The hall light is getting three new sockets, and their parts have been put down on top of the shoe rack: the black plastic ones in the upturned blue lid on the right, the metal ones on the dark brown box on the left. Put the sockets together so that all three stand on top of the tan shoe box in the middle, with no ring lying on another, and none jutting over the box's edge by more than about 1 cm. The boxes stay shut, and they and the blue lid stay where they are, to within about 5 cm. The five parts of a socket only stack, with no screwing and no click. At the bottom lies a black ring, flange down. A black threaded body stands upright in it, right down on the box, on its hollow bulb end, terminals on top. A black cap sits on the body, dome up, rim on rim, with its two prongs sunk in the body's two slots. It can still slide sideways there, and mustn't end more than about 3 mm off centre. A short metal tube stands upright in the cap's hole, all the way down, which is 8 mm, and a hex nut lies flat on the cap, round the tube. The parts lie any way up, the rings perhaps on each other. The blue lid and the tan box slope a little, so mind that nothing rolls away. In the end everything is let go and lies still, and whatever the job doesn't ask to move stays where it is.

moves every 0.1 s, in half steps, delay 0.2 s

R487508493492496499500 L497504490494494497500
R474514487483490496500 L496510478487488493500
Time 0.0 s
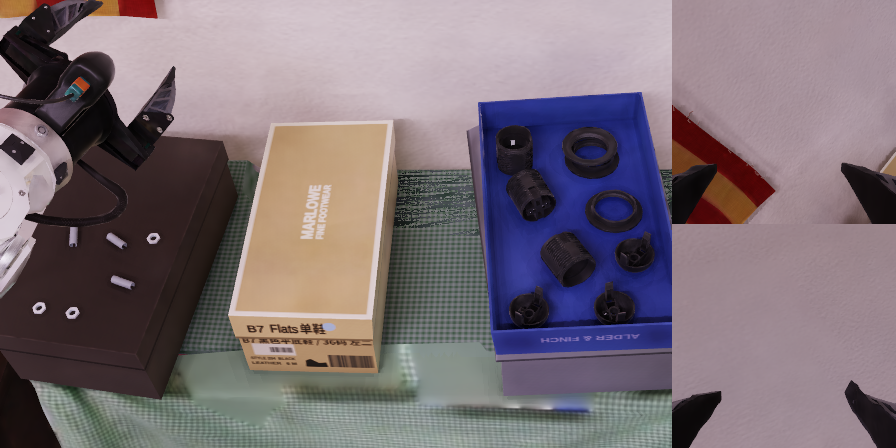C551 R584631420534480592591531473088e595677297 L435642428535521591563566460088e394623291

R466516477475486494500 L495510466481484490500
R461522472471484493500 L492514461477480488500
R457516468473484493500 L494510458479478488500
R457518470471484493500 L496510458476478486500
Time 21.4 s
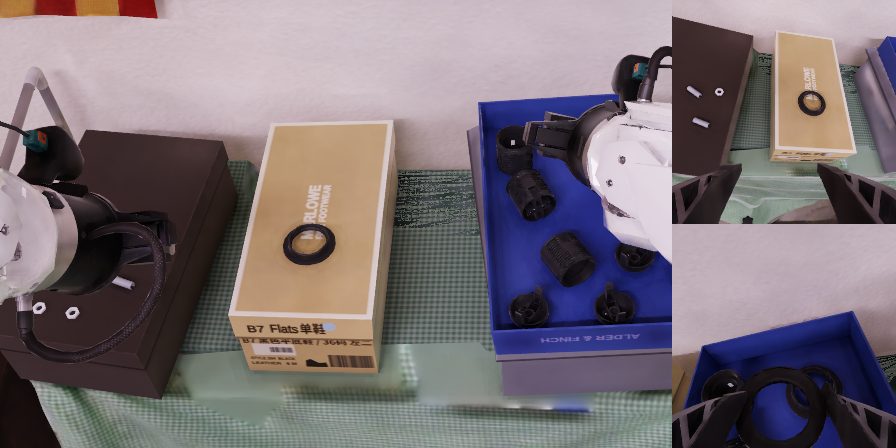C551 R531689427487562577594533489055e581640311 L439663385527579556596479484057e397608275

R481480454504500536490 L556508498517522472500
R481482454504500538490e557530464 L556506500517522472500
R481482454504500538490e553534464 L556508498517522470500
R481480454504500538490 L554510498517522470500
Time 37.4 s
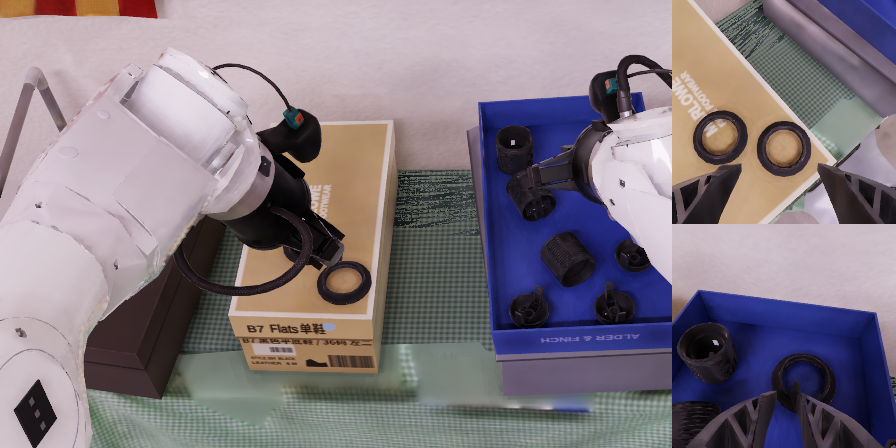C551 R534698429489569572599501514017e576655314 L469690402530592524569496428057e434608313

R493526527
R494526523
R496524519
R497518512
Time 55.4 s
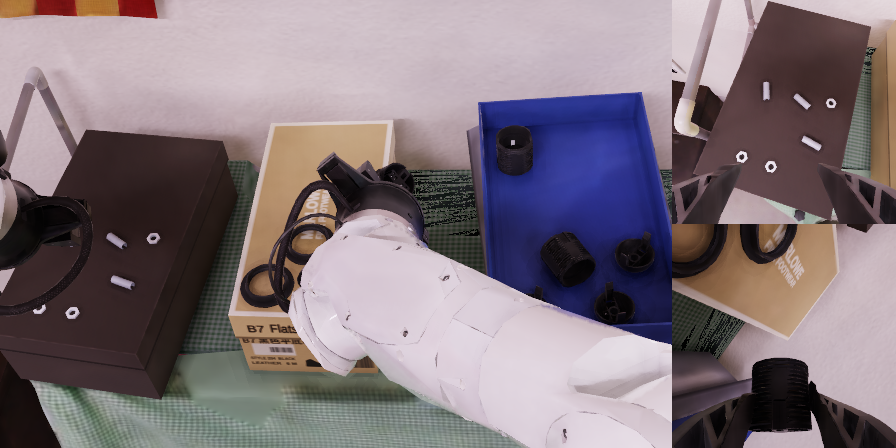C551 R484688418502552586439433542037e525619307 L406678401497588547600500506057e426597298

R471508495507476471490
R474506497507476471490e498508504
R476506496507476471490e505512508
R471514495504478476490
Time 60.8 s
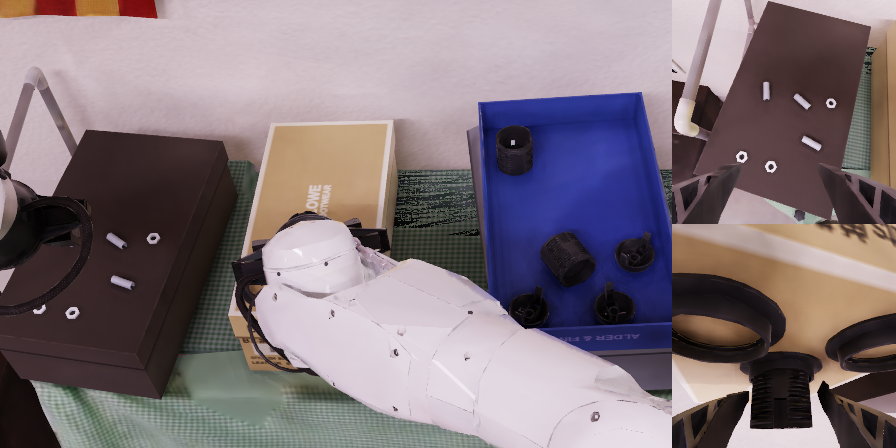C551 R462703417484566573402498481053e526642315 L406678401497588547600500506057e426597298

hold
hold
R501494494
R503486488
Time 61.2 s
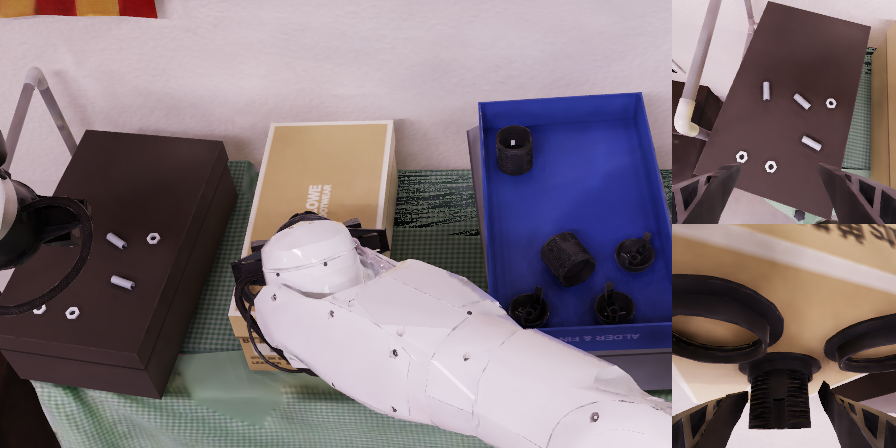C551 R462703417484566573402498481053e527641315 L406678401497588547600500506057e426597298

R512468481
R519458474500498500500
R538458474496496496500
R554460474493496495500e568456501
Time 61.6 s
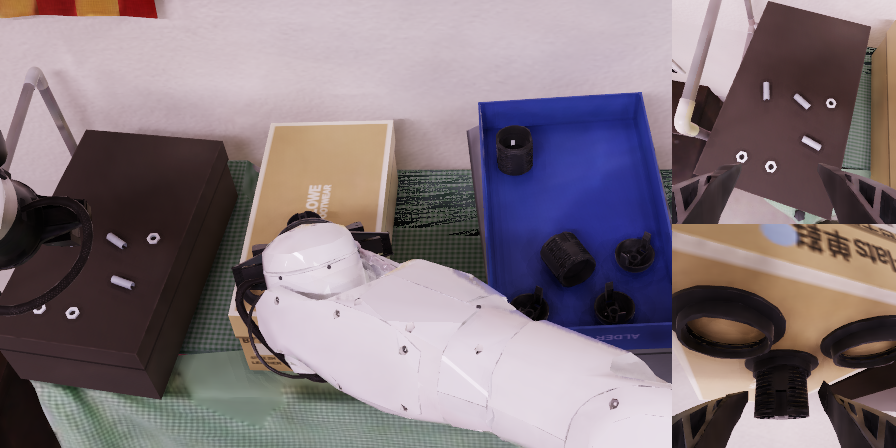C551 R464699413484567573402498480053e532636316 L406678401497588547600500506057e426597298

R545470483498496496500e554472500
R545478485496496496500
R556482482491494493500
R563476486493494495500
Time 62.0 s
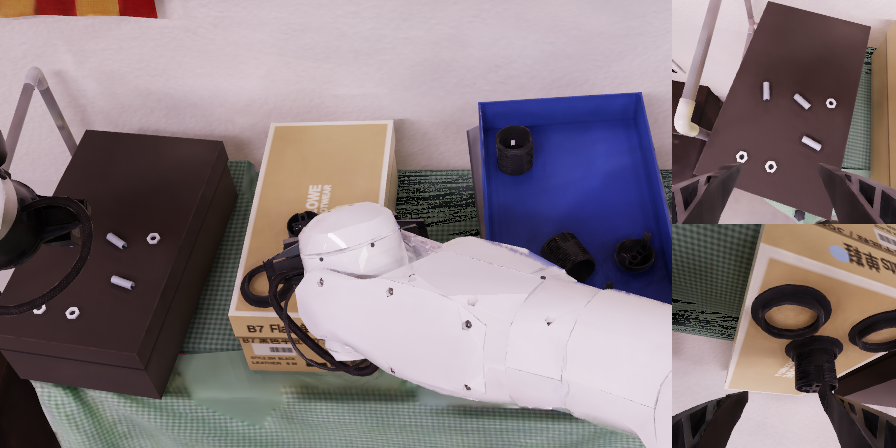C551 R473694408485571569403501477053e543628315 L406678401497588547600500506057e426597298

R563480486493494495500
R566486481491494493500
R567486485493496493500
R567488485493496493500
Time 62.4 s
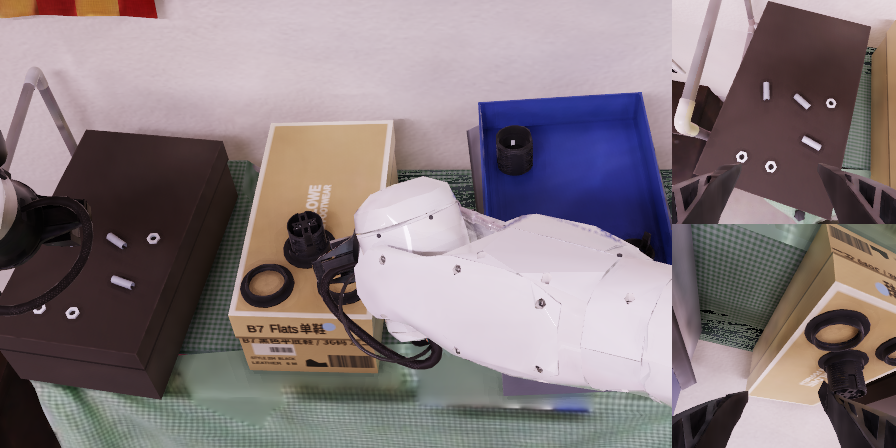C551 R486691405485576563404504473053e554622313 L406678401497588547600500506057e426597298

R569492483493494493500
R567492485493494493500
R567496483491496493500
R569496483491496493500
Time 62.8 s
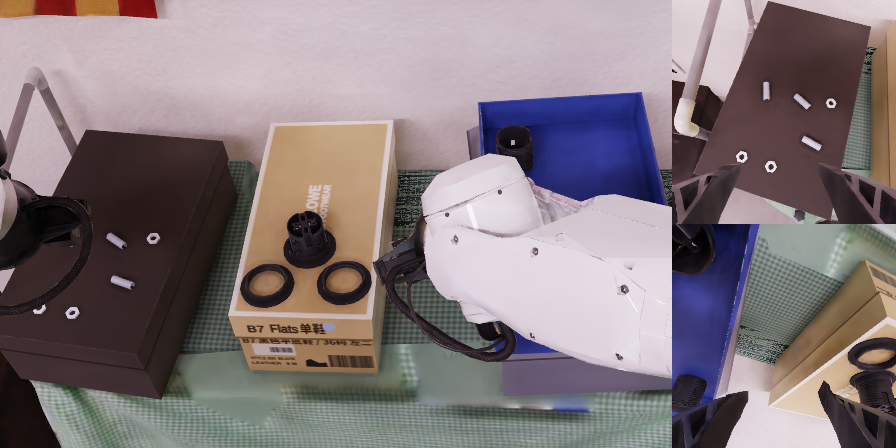C551 R500690401487580558405508468053e564618310 L406678401497588547600500506057e426597298

R567496483493496493500
R563500486493496493500
R555504484493494495500
R549502489496496496500
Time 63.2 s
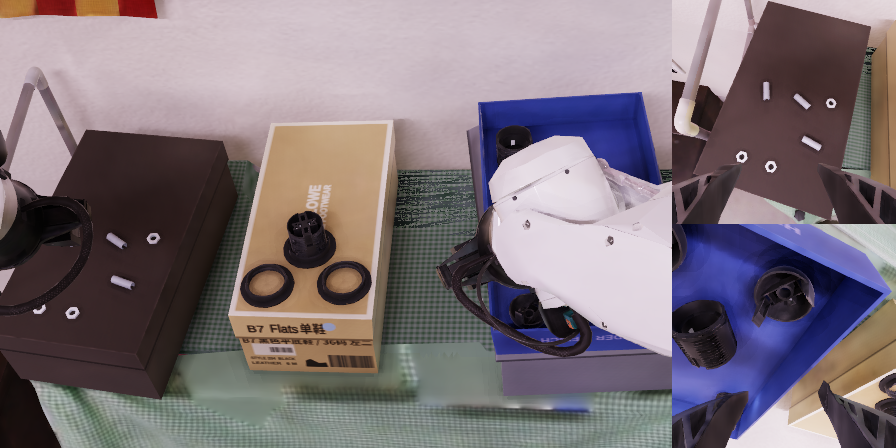C551 R513690398489584553407511464053e572616306 L406678401497588547600500506057e426597298

R541502490496498496500
R523500494
R519500494498498498500
R519502494
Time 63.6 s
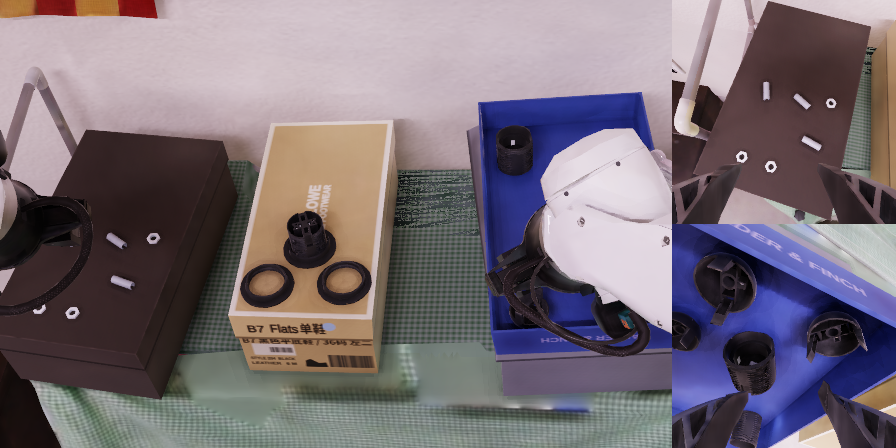C551 R521691396491586550408512462053e577616304 L406678401497588547600500506057e426597298

R522502496498500498500e501486490
R516500496498498496500e495484490
R516498498
R516500496
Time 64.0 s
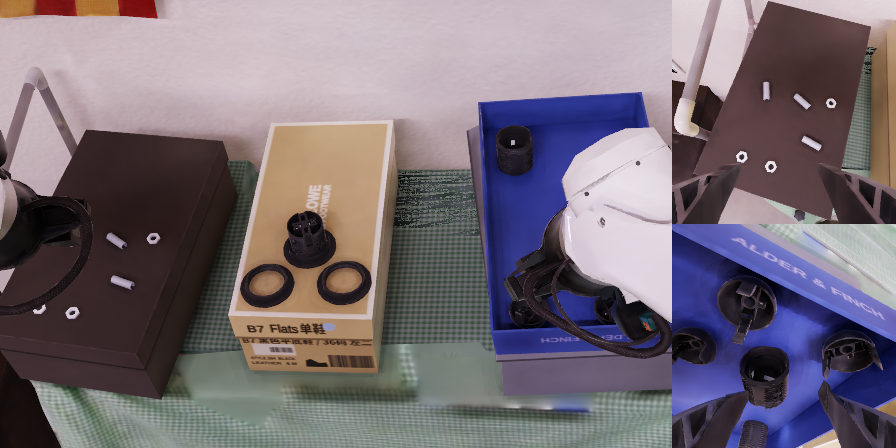C551 R524691394491587548409513460053e578615302 L406678401497588547600500506057e426597298

R516500496498500498500
R510498497
R506498501
R502498502e493490495
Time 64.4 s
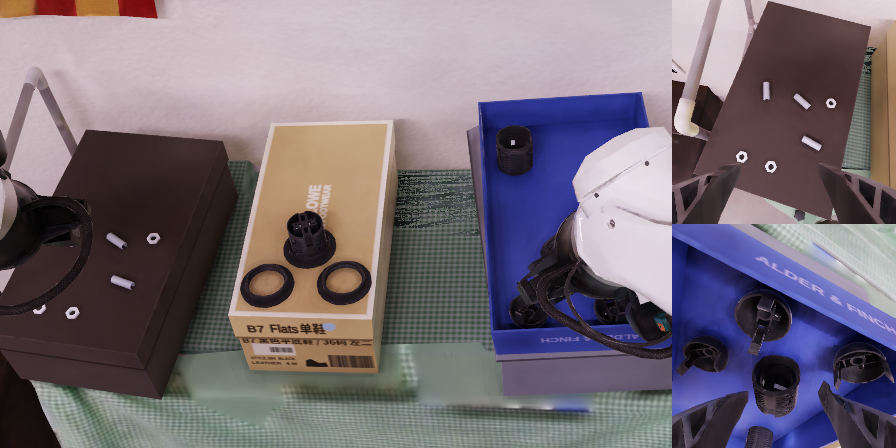C551 R527692394492588547409513460053e578614302 L406678401497588547600500506057e426597298

Re494490497
R502496502
hold
hold
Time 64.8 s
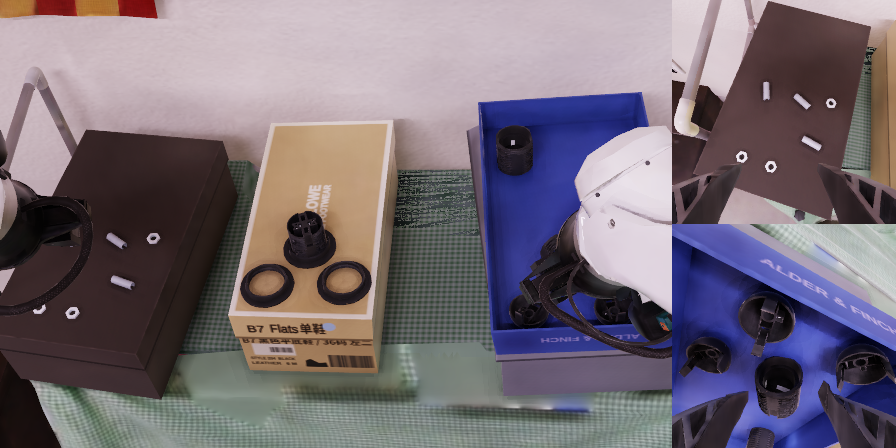C551 R527692394492588547409513460053e578613301 L406678401497588547600500506057e426597298

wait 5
R498508504497500508500
R501518508494500517500
R505528514492502517500
R502532516492504517500
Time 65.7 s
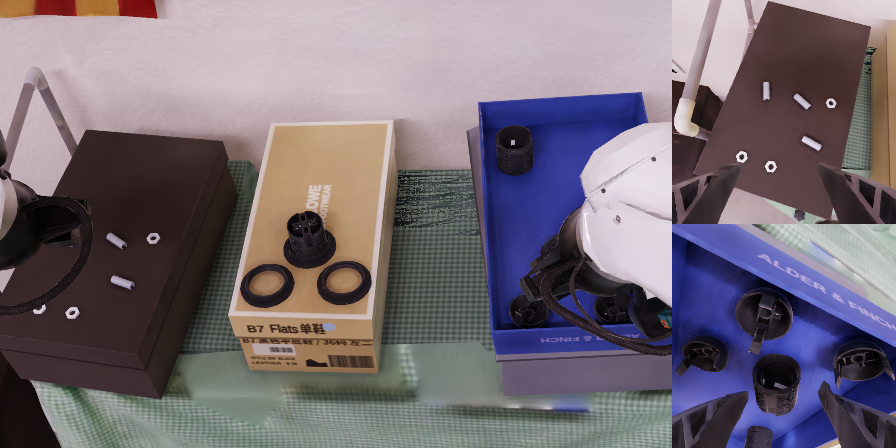C551 R527693394487588545409508459053e578615302 L406678401497588547600500506057e426597298

R497532514495502511500
R497528512e485506512
R495520509e481498508
R501514506
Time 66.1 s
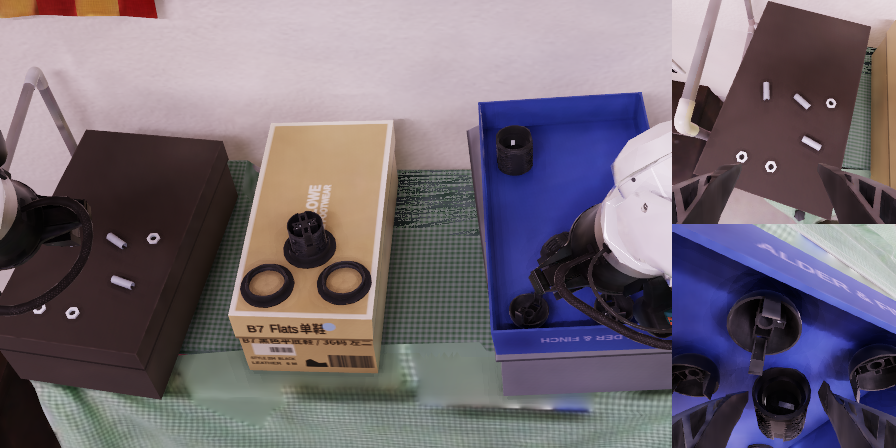C551 R526699397480588543408498460053e579619304 L406678401497588547600500506057e426597298

R502506504500500500473
R500504500498500500473
R500502500500500500485
R500502500500500500490
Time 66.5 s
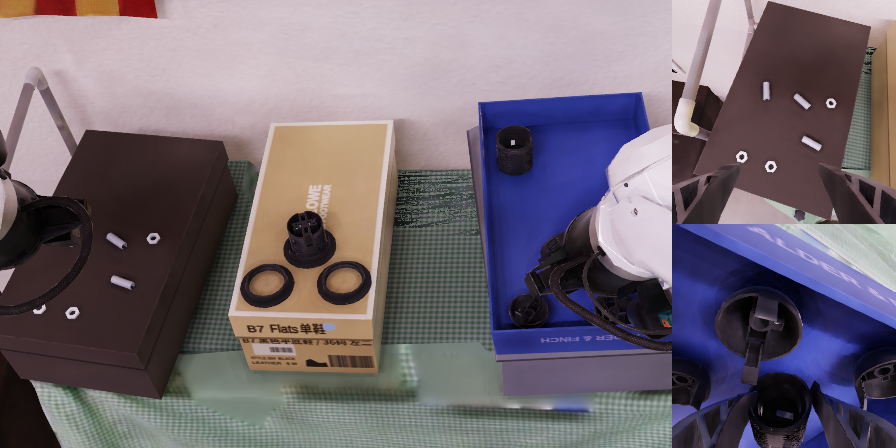C551 R526700398481588543408499460036e577618305 L406678401497588547600500506057e426597298

R502504498500500500490
R502504498498500498490
R502498500
R500494500
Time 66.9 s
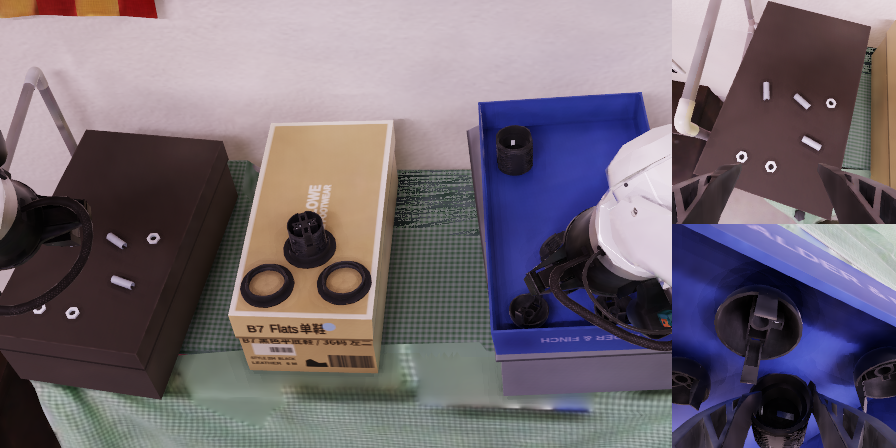C551 R526700398481588542408499460036e577618305 L406678401497588547600500506057e426597298

R500482500
R498470502
R498462504
R496462504
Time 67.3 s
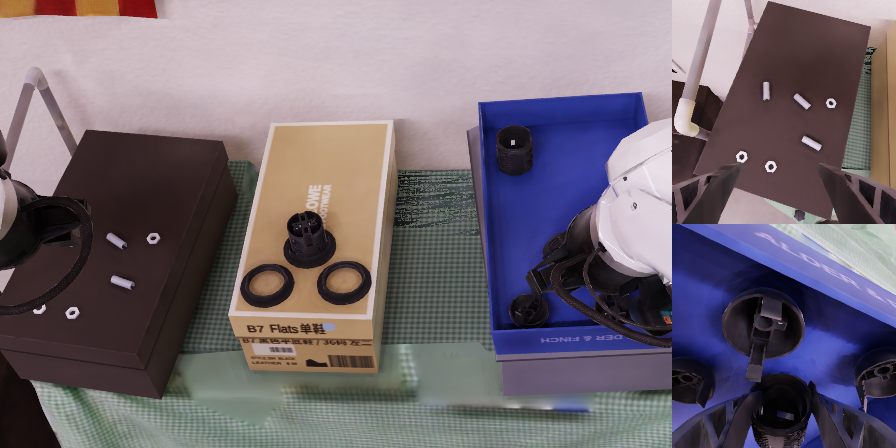C551 R527698398482589541408499460036e577617305 L406678401497588547600500506057e426597298

R496476502e489480493
R496488502e491486495
hold
hold
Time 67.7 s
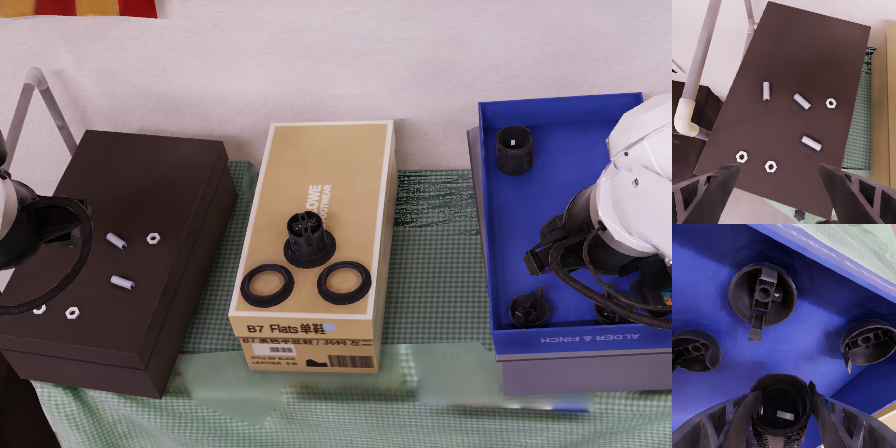C551 R526693398481589542408499460036e576615304 L406678401497588547600500506057e426597298

hold
R496488496506494501490 L524496498499506492494
R491478491512486503490 L548494493498510482494
R486472483515480505490 L563490491500512476500
R484468482517478504490 L569488491497514474500
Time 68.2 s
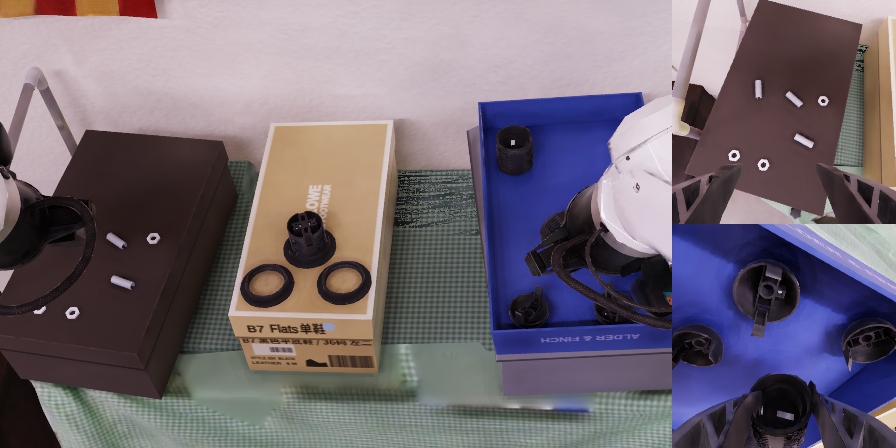C551 R526691398479587545410501456036e578614302 L411678400504589546600494503053e425597298

R486472485512482503490 L557490492498512480500
R484474484512482503490 L554488494500512480500
R482470484517478504490 L565488491497514474500
R486472483513482505490 L558490494498512478500e500502504
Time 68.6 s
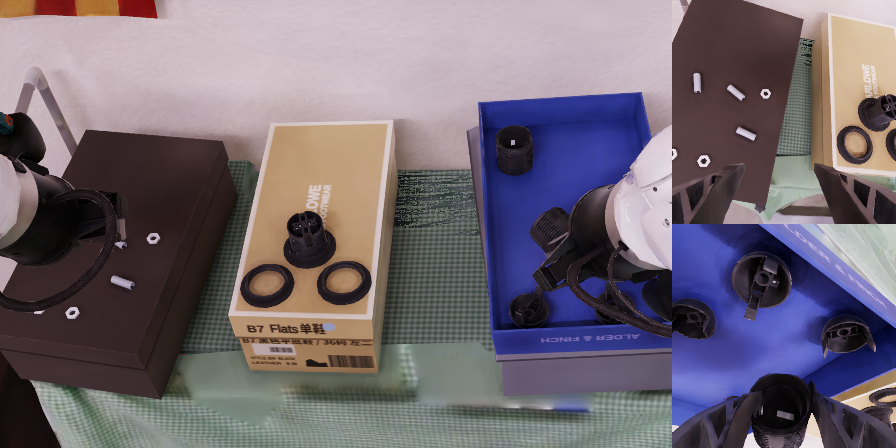C551 R523686395470581550418505443036e583612297 L424676398522587543597478493053e423598297

R488472485513484505490 L556490494500512480500e503502506
R482468484517478504490 L561492490498512478500
R486474485514482503490 L557494492498512480500
R486474485512482503490 L557496492496512478500
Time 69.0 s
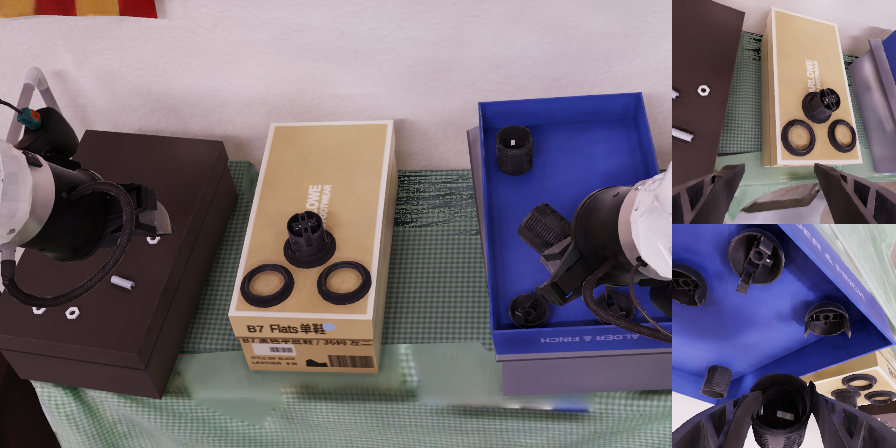C551 R520680392460575553427509432036e588612293 L437673397541582539591462485053e422599297

R484470482514478503490 L565492489495514474500
R489472487514484503490 L556492492498512480500
R488474485512484503490 L556494492498512480500e509506513
R486472481515478505490 L565492491498514476500e512508519
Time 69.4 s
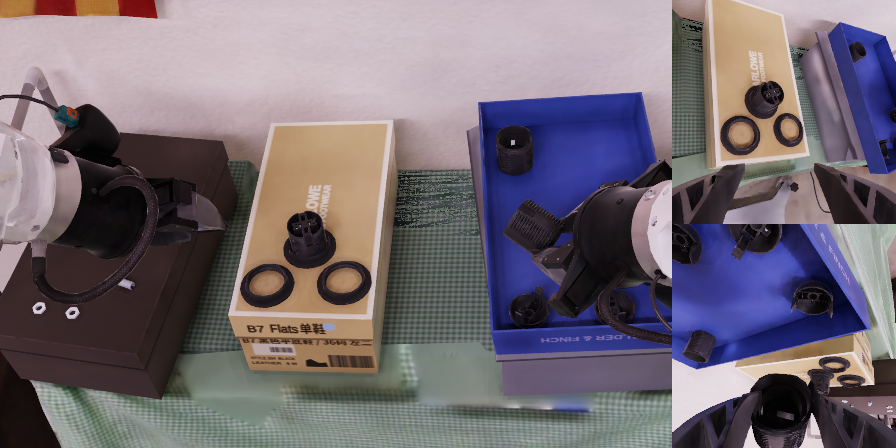C551 R517675389452569555436516425036e592612290 L449672395556576533583448477053e421601299

R491474487515482505490 L554496492496510482500
R493482489510488503490 L557494492498512480500
R491482487508486501490 L567490491497514474500
R493484491508488501490 L556494492498512478500
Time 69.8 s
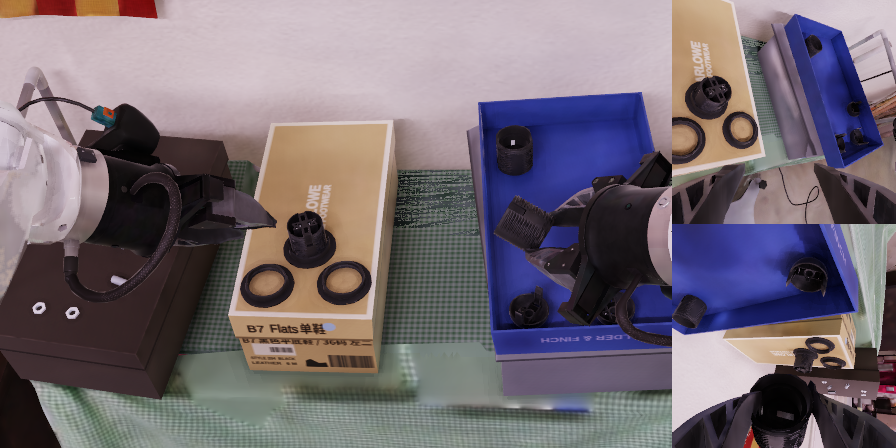C551 R515670386444562554446522419036e595612287 L462669393571566526571436471053e421603302

R498490498504496502490 L556496492498512480500
L565492491498514476500e515516525
L556494492496512478500e519514524
L556498492496512482500
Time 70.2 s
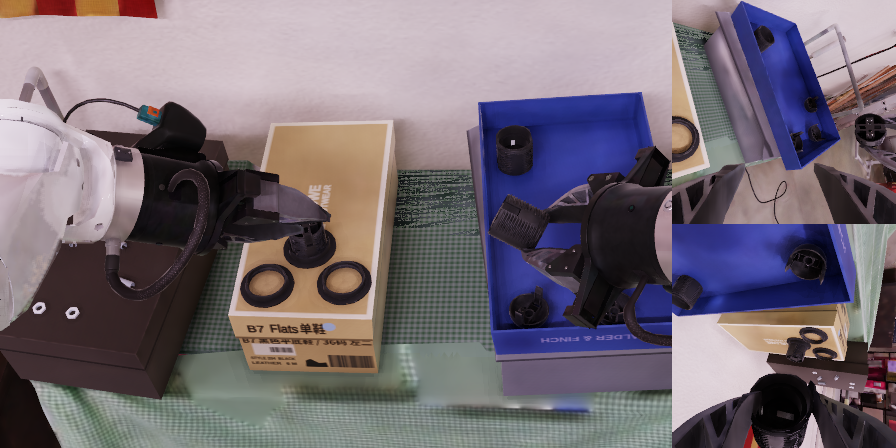C551 R514668385441560554450525417036e596612286 L475667391583552517555424466053e422606306

L565492491498514478500
L559494492498512480500
L552498493496510480500
L550494493498510480500
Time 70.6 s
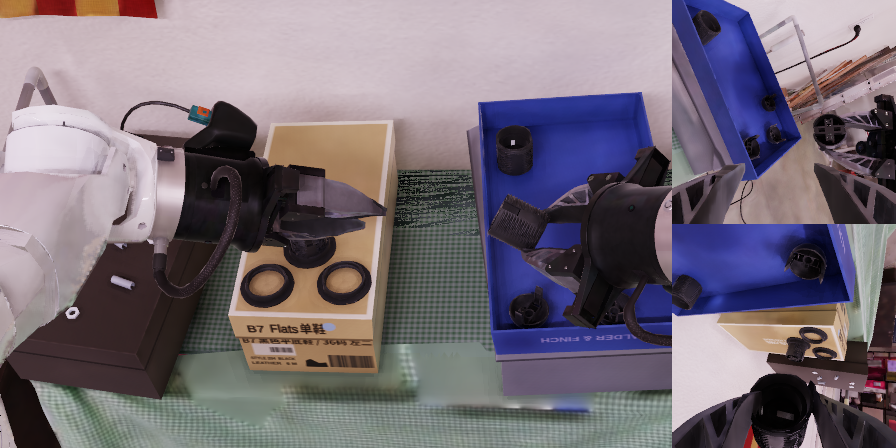C551 R514668385441560554450524417036e596612286 L487665389591540509541416463053e425610311

L546498493498510484500
L538498494499508488500
L522500498499504494500
L518498498499504494500
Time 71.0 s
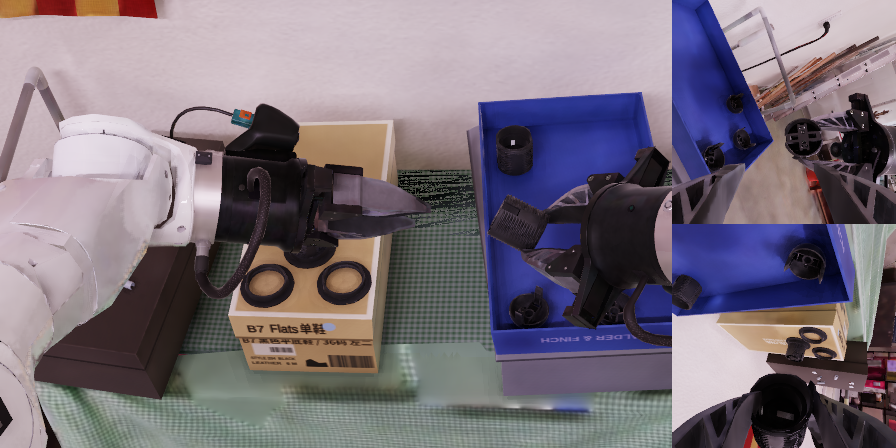C551 R514668385441560553450524417036e596612286 L496664387596529502528412462053e426614315

L520496498499504492500
L520498498499504494500
L516498498499504494500
L516498498499504494500
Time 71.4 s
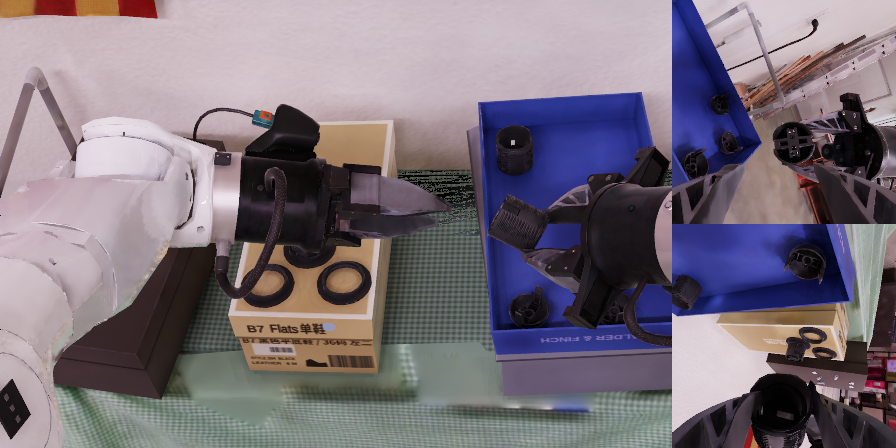C551 R514668385441560553450524417036e596612286 L499664387597525499523410462053e428616317

L516500498499504494500
L516498496
L510500499e490510501
L504500500e488510501
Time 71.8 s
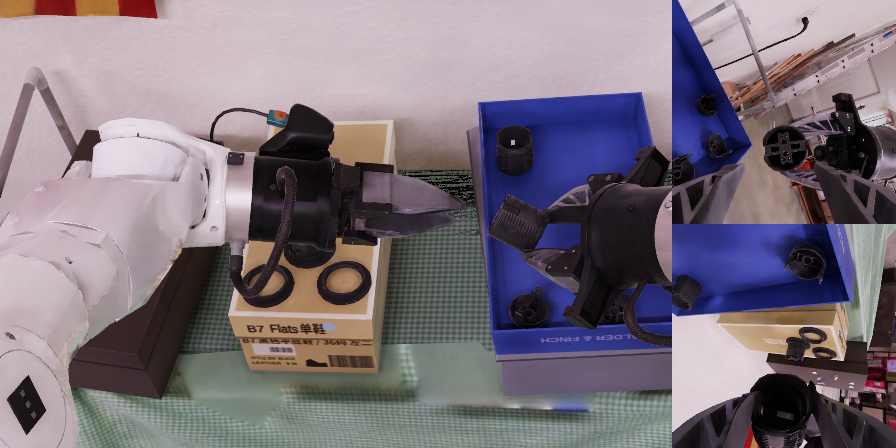C551 R514668385441560553450524417036e596612286 L502663387598521497519410462053e428618318

hold
hold
hold
hold
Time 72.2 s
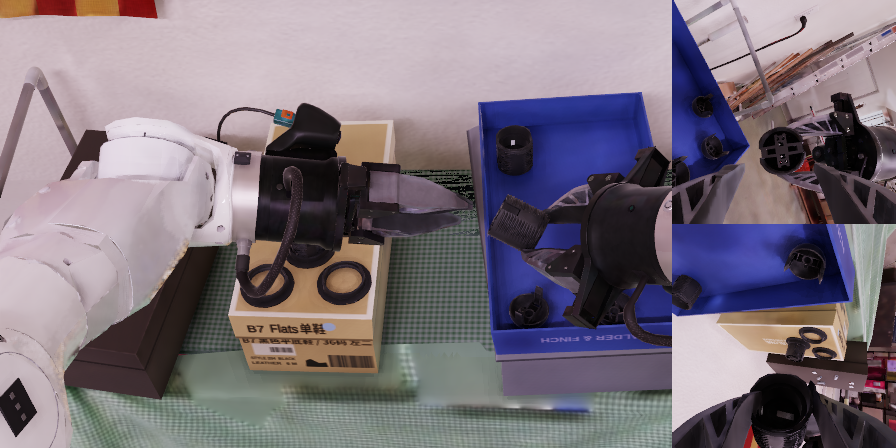C551 R514668385441560553450524417036e596612286 L503663386598521497518410462053e427619318

L502502500506504495500
L504502502513506491500
L506504503521508486500
L506506501525510485500
L508508503525510485500e490548517
L508508503527512485500e490554517
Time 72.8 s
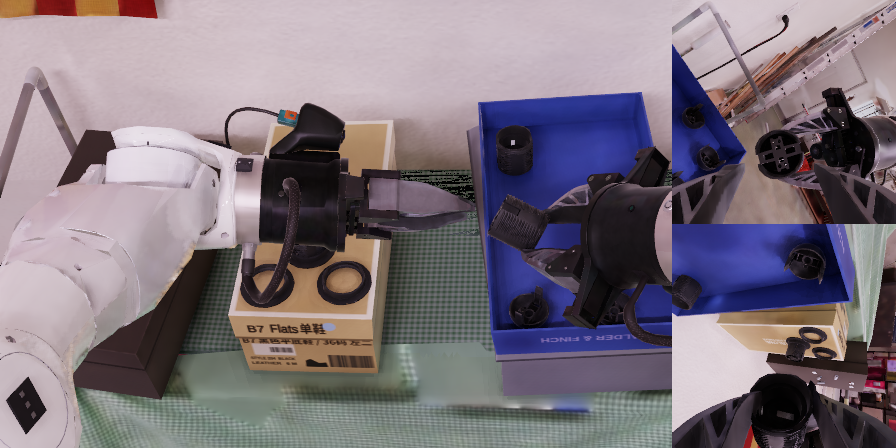C551 R514668385441560553450524417036e596612286 L504663387599514493508415448053e427624321

L505504506526510481500
L506508503526510483500
L514508501523510488500
L522506500519510488500
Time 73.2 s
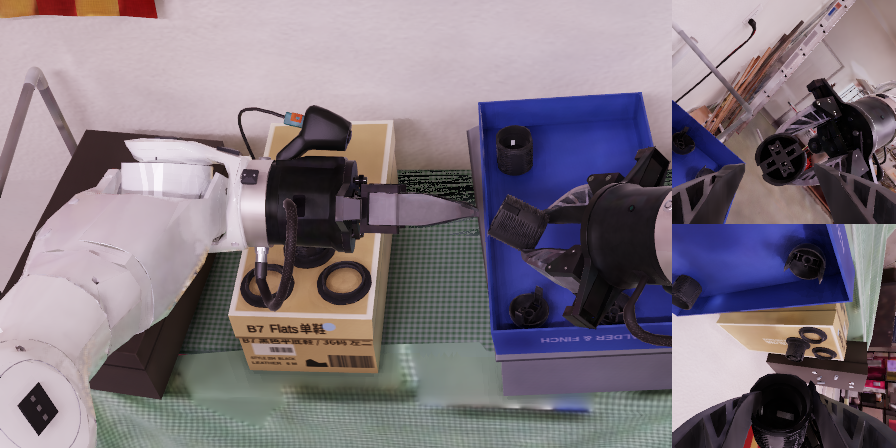C551 R514668385441560553450524417036e596612286 L505664387599504487494427431053e427633324

L524504498511506493500e505532510
L522506496e492522503
L514496497502500496500
L510500497
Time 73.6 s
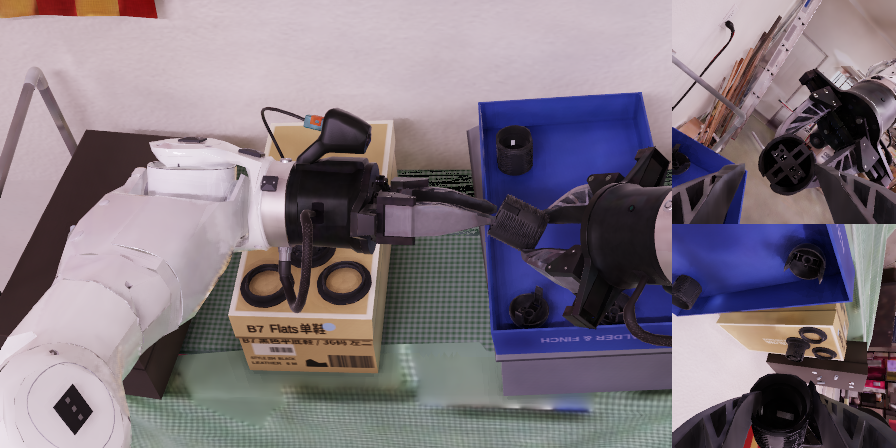C551 R514668385441560553450524417036e596612286 L510665387599501483488435425053e430638326

L514500497
L516500496
L514500497e496514500
L508498497502502500473e494514501
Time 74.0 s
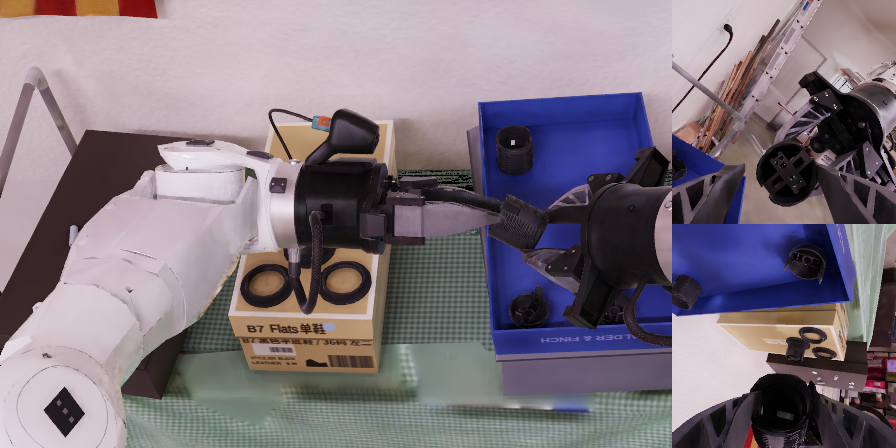C551 R514668385441560553450524417036e596612286 L512665387599500483488435425053e429639326

L500496500500500496473
L498500500500500498486
L498500500500500500490
L498500502500500500490
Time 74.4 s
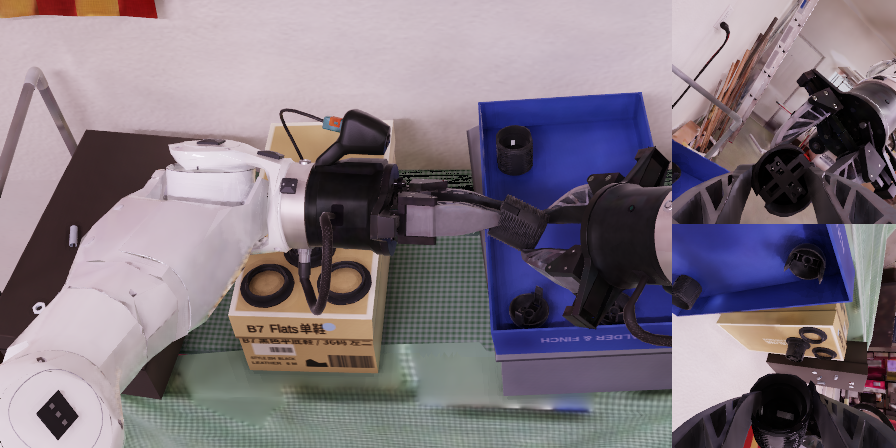C551 R514668385441560553450524417036e596612286 L513665386598500482486435425037e428641326

L498498502500500500490
hold
hold
hold
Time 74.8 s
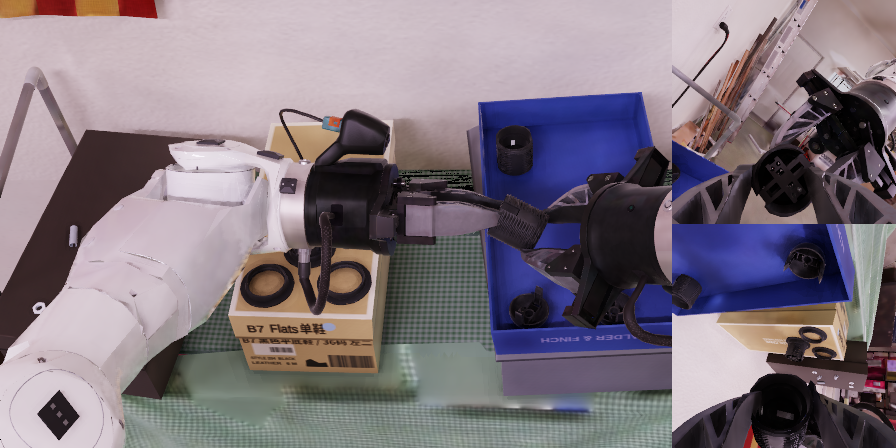C551 R514668385441560553450524417036e596612286 L513665386598500482486435425037e429641326

hold
R500502500500500500518
R500502500500500500518
R500502500500500500512
R500500500
hold
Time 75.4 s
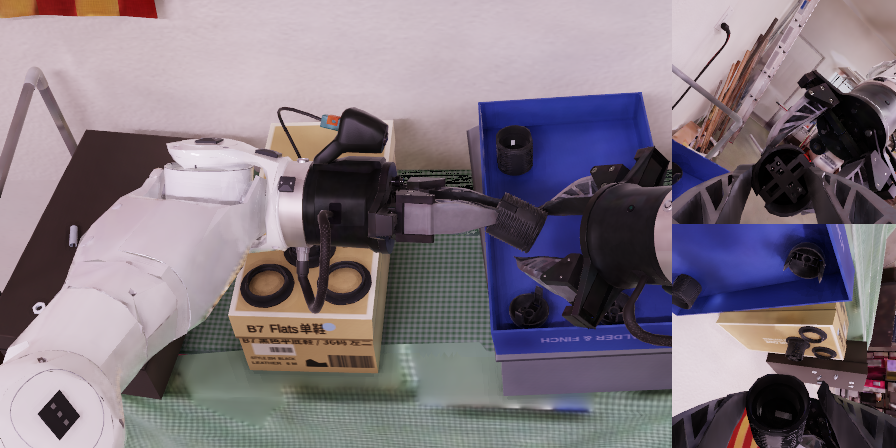C551 R514668385441560553450524417053e596612286 L513665387598500482487435425037e428641326

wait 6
R513488489 L486502501500500502490
R524478479 L470506505502498504490
R534472478500498496494 L453512511507494511490
R536476478497496490494 L445516514510492517490
R532494495496492482500 L445522514512490523490
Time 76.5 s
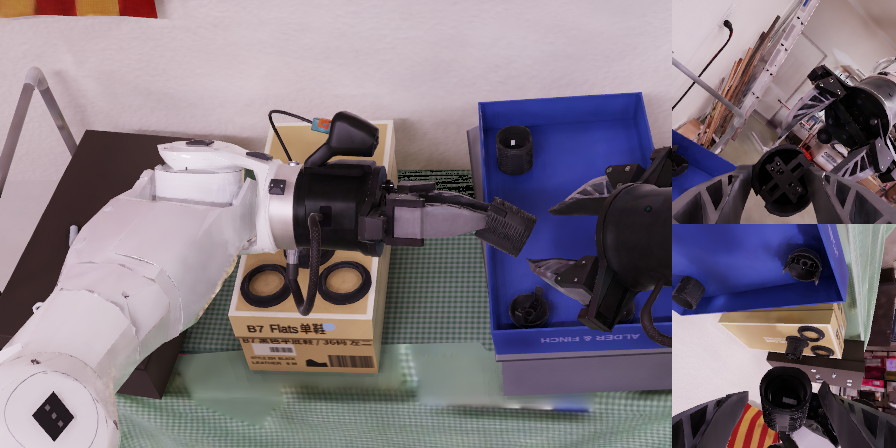C551 R518665382441561552451524416051e597611283 L508667387599505484490436424037e426640325

R527510511494488477500 L447528513513488529490e457478476
R524526522491488471500 L447526513515488529490e455478472
R523530526491488469500 L447520513515488527490
R523534526491486469500 L447524511515488529490
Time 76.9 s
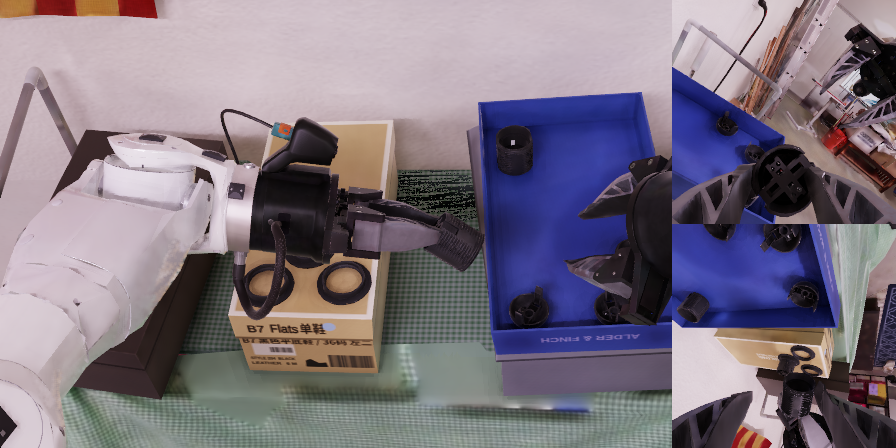C551 R524666382447572545463528411048e594608284 L497674390596526493509443418037e419635321

R523534528491486469500 L447524511515488529490
R521534526491486469500 L447524511515488529490
R519532526491486467500 L447524511515490529490
R521532526491486467500 L449524511515490529490
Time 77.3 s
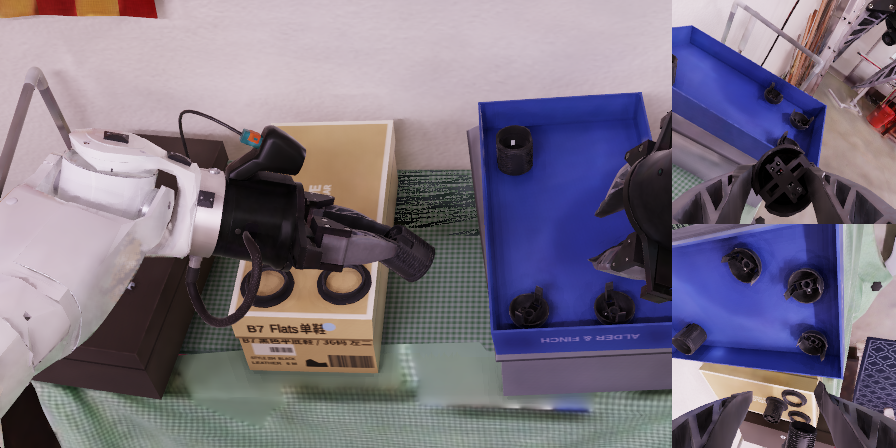C551 R528673386462586534479528406048e583606292 L486681393588547505528456415037e413630316

R521532526491486469500 L449526513515488529490
R521534526491486469500 L449526511515488529490
R519534526491486469500 L449526509513488529490
R519532524491486471500 L453524509513490527490
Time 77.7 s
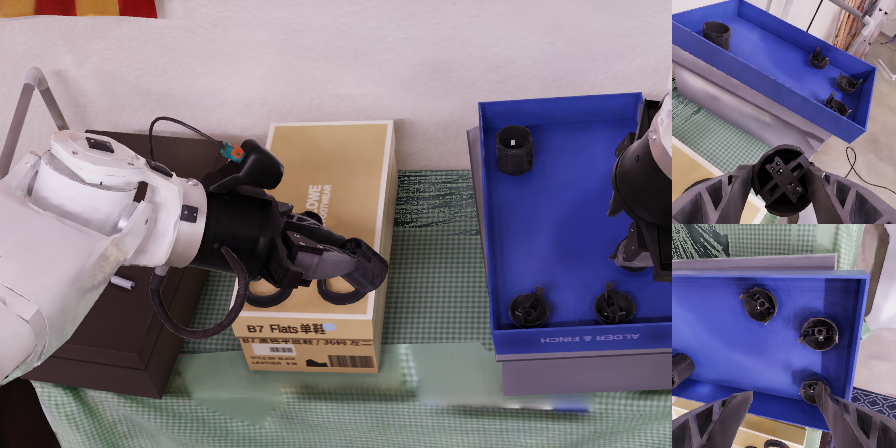C551 R533680391480595524496524403048e570608301 L475688396575564518543473414037e409625311

R516528522491488475500 L459520508512492523490
R512520517494492481500 L470514505508494517490
R510518515496492482500 L478510504505496512490
R510518515496492482500 L482508504505496510490
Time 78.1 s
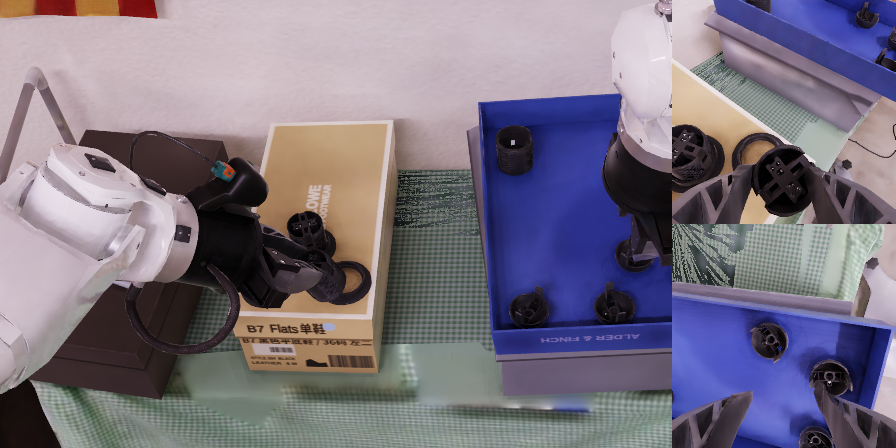C551 R537685395496598517509517402048e559614308 L467693397562574528552488416037e407621307

R507518513494492484500 L482508504505496510490
R507514509495494488500 L486504503505498508490
R505508508499496492500 L492502501
R503508506499496492500
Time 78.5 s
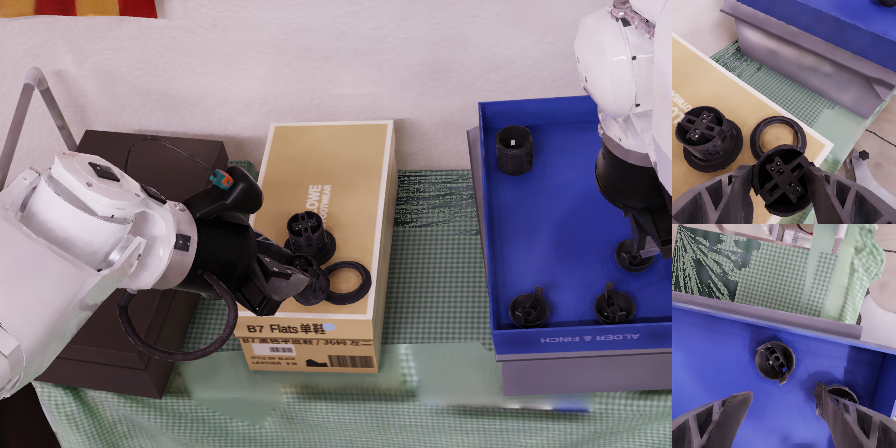C551 R539688397506599514516512402048e553619312 L464695398556576532555495417037e407621306

R503510508497496490500
R505512508497496490500
R505510508497496490500
R502506504497498494500
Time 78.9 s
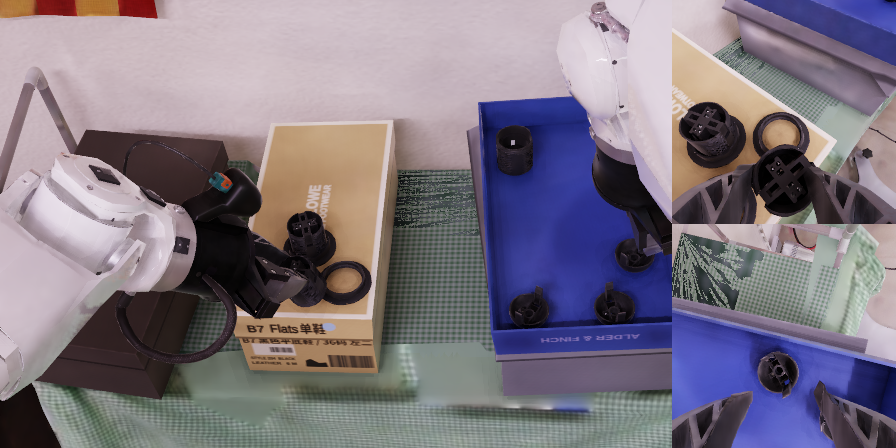C551 R540690399512599513519510402048e550623314 L463695398556577532555495417037e406620306

R498504502
hold
hold
hold
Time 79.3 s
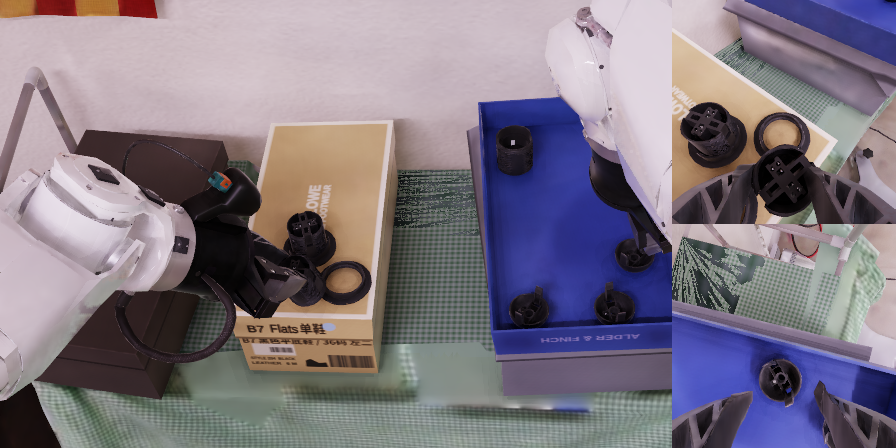C551 R540691399514598512521509402048e548626315 L463695398556577532555495417037e407620306

R500512502 L511500509
R502522504500498500500 L522502516
R502534504 L536504522
R504540504500498502500 L541506526
R506536501 L536510522
R506530501 L528514517500500502490
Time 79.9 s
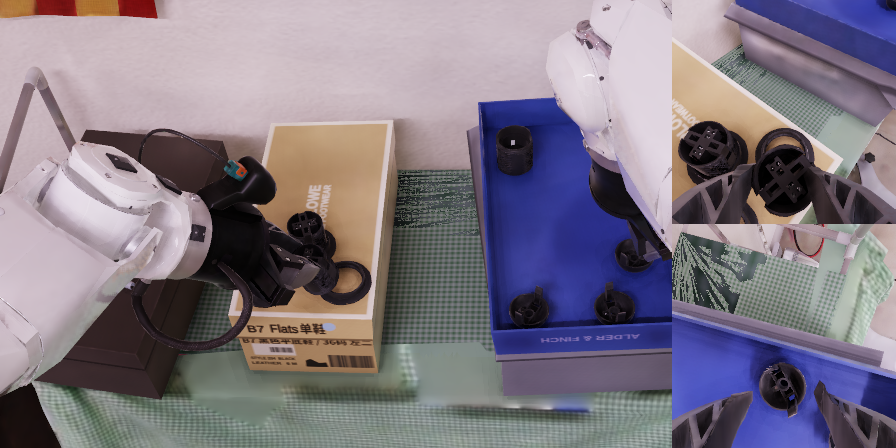C551 R541697400513598512522509403048e548628316 L469695403556576533555495417037e410621309

R502520502 L517514508
R502514502 L508512501
R500506502500500500477 L502512498
R500504500500500500477 L502514498
